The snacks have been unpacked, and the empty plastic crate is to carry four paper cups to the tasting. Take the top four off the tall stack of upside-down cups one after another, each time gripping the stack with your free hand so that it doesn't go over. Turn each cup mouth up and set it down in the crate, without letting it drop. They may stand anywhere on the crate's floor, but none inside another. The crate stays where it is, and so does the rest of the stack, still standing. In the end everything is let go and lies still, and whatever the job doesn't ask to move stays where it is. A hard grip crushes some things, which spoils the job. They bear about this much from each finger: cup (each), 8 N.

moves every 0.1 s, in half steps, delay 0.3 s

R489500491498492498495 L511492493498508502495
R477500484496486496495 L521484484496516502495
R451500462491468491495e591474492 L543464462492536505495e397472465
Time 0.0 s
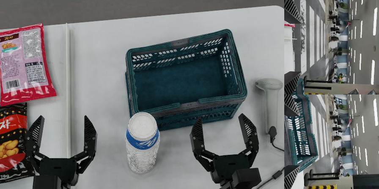C570 R548744334490504599599507509099e572707193 L455736330500500600600498500098e449710182

R429502442487452489495e623462494 L561448445487554509495e357456462
R410500422483436483500 L582430429485570513500
R397500409479430482500 L585420421483574513500
R403494412481430482500 L579416420485572513500
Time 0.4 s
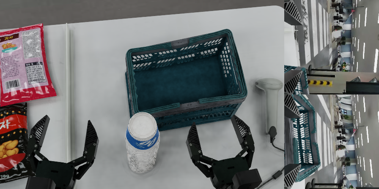C570 R541745329475509596597504525094e581704192 L461732325518505598598499482093e438706178

R405494414483432483500 L577418424487570513500
R421496435489450487500 L565436441491554511500
R430494454493466491500 L556444459495538508500
R450502476496484496500 L544468480498518504500
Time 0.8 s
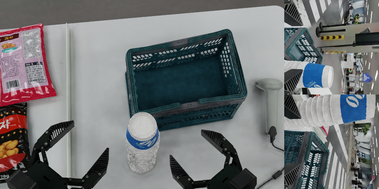C570 R521746311435527571574500567092e602695194 L479718309564520574576500435091e412696178

R466498495 L530482497502506502500
R484502501 L518496500
R494502501 L506498501
hold
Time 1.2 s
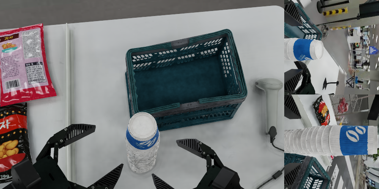C570 R510746303424534555559500581092e608693201 L489709302578526557559500419091e402692185

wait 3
R493508511500500500495 L506502504500500500495
R484514521500500500495 L513506509500500500495
R465518531500498500495 L526512520500500500495
R449522538500498500495 L540516527498500500495
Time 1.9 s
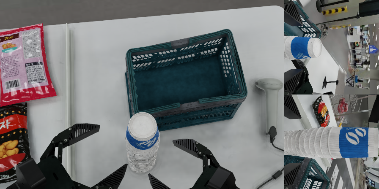C570 R508746304424534556559500581092e606695202 L490709302578526557559500419091e402693187

R449518536500500502495 L547514532500500500495
R457514529500500502495 L549512534500500498495
R472510520500500500495 L544512530500500498495
R483506513500500500495 L538510525500500500495
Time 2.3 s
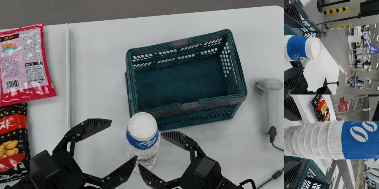C570 R501750310424534555559500581087e601701207 L496712306578526557559500419085e404697193

R494504505500500500495 L531508519500502500495
R498502502500500500495 L525506516500502498495
R500500500500500500495 L515506511500500500495
L511502507500500500495
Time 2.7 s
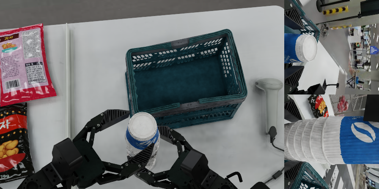C570 R496752314424534555559500581081e596704210 L504714312578526557559500419079e409703201

L506500502500500500495
L502502500500500500495
L500502500500500500495
L500502500500500500495
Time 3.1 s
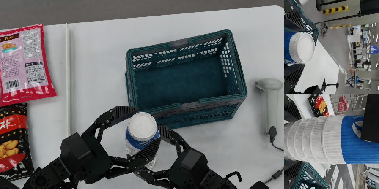C570 R496752314424534555559500581078e596704211 L507715314578526557559500419073e411705204

L500500500500500500495
L502500500500500500495
L502500500500500500495
L500500500500500500495
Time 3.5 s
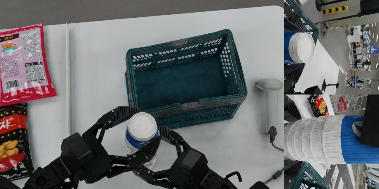C570 R496752314424534555559500581078e596704211 L507715314578526557559500419067e411705204

hold
hold
hold
L500488500
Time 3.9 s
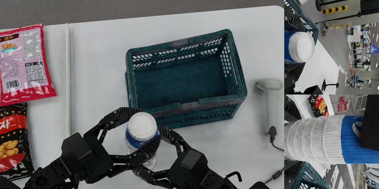C570 R496752314424534555559500581078e596704211 L507715314578526557559500419062e411705204

L500474500
L500438502
L500412502
L500398504
L500398504
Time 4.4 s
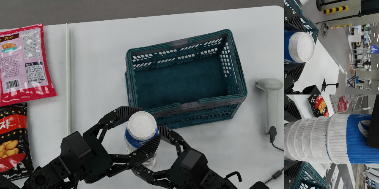C570 R496752314424534555559500581078e596704211 L507712314578527556559499419062e411705205

L500422504
L500446504
L500476502
L500488502
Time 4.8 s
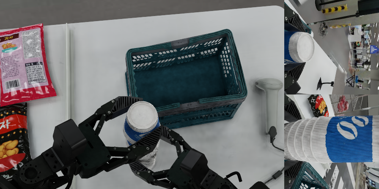C570 R496752314424534555559500581078e596704210 L507695314578527556559499419062e413707213

hold
hold
hold
R500500500500500500514 L505498512496500496500
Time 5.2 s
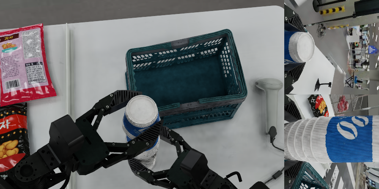C570 R496752314424534555559500581078e596704210 L507690314578526557559500419062e414708217

R500500500500500500514 L508496527495500494500
R511494493500500500512 L501488554476500478500
R523490484500500500507 L500482574457502462500
R557474473 L485470601446498451500
R581460465 L481466607438498445500
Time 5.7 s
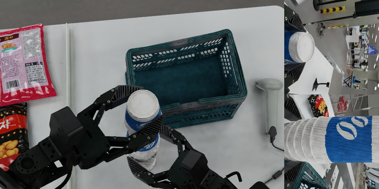C570 R496752313424534555559500581087e597704210 L508690317580525555558493419062e419709222

R602440481 L495492604437498442500e572482592
R610428499 L512522595437498440500e549480564
R601414537507512511500 L524568568432500444500
R587408562514522521500 L539582541433502442500
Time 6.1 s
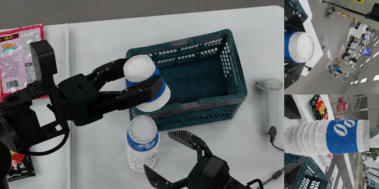C570 R508745308424533555559501581092e605697204 L508686334588516545545444431062e437710241

R555414581516528527500 L542590526433502442500
R532418595516530529500 L540600523434500446500
R505426589514524525500 L537590519443502457500
R492440574512520521500 L531576519453502464500
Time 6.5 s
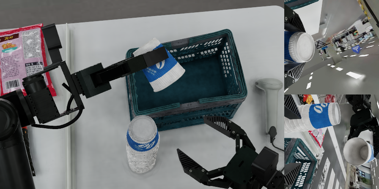C570 R525727316426522564566503575092e612690200 L514696346591497541512407466062e446708248

R486460549509512513500 L519544518470502475500
R486476529503506506500 L513532511481502486500
R495490516 L505510508493500493500e487494509
R498496506 L502506504e486498501
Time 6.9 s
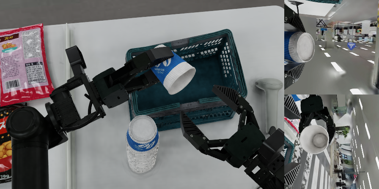C570 R527714332436504576576508564092e604698202 L520711350589485544482402501062e447707249

L500510498
L498504500
L498504502
L498504502
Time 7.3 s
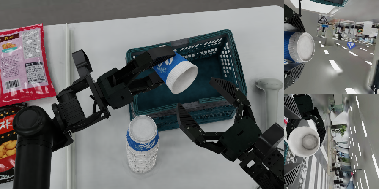C570 R525711335437502577577508563092e602700204 L521713352588483544478403507062e445706252

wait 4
R493498511500500500495
R486498523500500500495
R477496532500500500495
R471498536500500500495
R478496528502500500495
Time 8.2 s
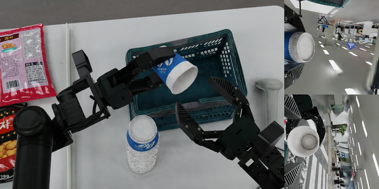C570 R525712336437502578577509563091e601701206 L521713352588483544478403507062e445706252

R487498517502500500495
R495500508500500500495
R498500504500500500495
R500500502500500500495
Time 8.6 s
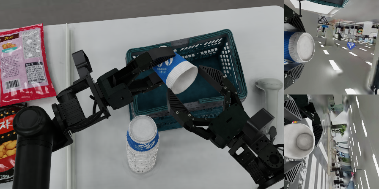C570 R520711342437502578577509563085e598704212 L521713352588483544478403507062e445706252

R500500500500500500495
hold
hold
hold
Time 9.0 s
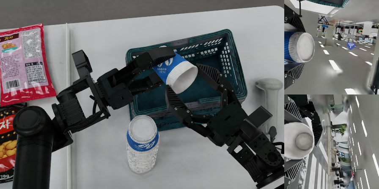C570 R520712343437502578577509563080e598704212 L521713352588483544478403507062e445706252

L498500500500500500518
L498500500500500500518
L485502493500500500515
L473502486500500500507e461504485
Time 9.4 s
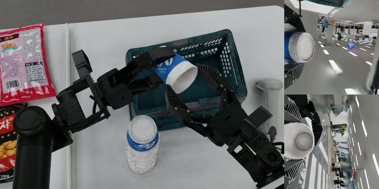C570 R520712343437502578577509563079e598704212 L521713352588483544478403507063e445706251

L437506465520500520500e421510459
L417516441541500542500
R499504506494504496500 L398490427563498558500
R499510514489508493500 L395470417579500567500
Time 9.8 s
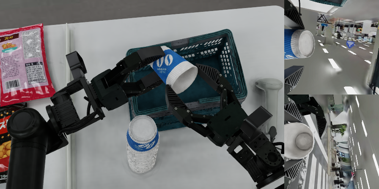C570 R520712342437502578577509563079e598704213 L516713350588483544480402504080e439706248

R494518528477514486500 L404454404584500571500
R493532540466520479500 L419452393582500573500
R486530545460526475500 L461478372580500571500
R486532551456528472500 L492508361580500571500
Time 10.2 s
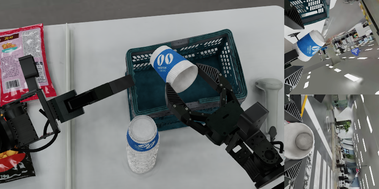C570 R520715345441511580581510558079e596705215 L495711337590503543522411459080e418706231

R480530550456528474500 L531532370563504558500
R485530555456528474500 L547538396550504546500
R484528547461524481500e371488620 L543532437532502529500
R486520541471520486500e400474596 L538522459517502515500
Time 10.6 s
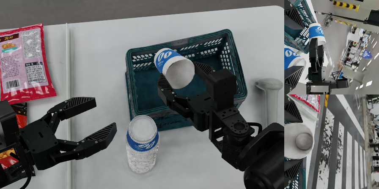C570 R520727352464548580593508536079e585709232 L486709315582522552557470423080e401698203

R496520526481514488500 L517510485507500507500
R491512515486508495500 L511502491
R497506508492504497500
R499500506
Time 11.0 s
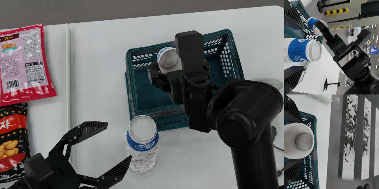C570 R519734360486571569598501519079e562708253 L492715305578526557559500419080e400693191

hold
hold
hold
R498518498496500500500
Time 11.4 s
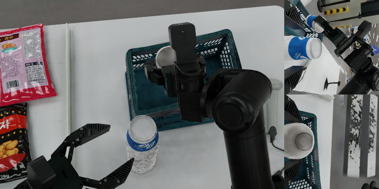C570 R518735361489574566599500516079e558706257 L493715304578526557559500419080e400693190

R498532496492500499500
R497564488484498497500
R495586484480498496500e525492516
R496600478474498496500e526490522
R508604477473500492500
